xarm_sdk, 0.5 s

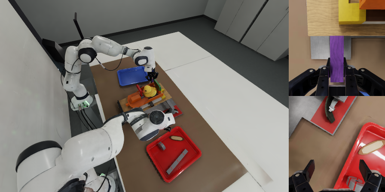R 507 -261 137, 29 18 -94, 54 -84 1, 88. L 678 190 101, 8 -20 -98, -100 -2 -8, 25. Camera 245 -528 951, 26 55 -79, 90 -43 0
right.set_servo_cartesian([506.6, -260.8, 136.5, 179.5, -20.0, 32.7])
right.set_gripper_position(850)
left.set_servo_cartesian([677.6, 190.5, 100.9, -175.4, -11.7, -89.9])
left.set_gripper_position(247)

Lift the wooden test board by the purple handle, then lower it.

right.set_servo_cartesian([502.4, -259.6, 138.7, 179.6, -20.1, 33.0])
left.set_gripper_position(4)
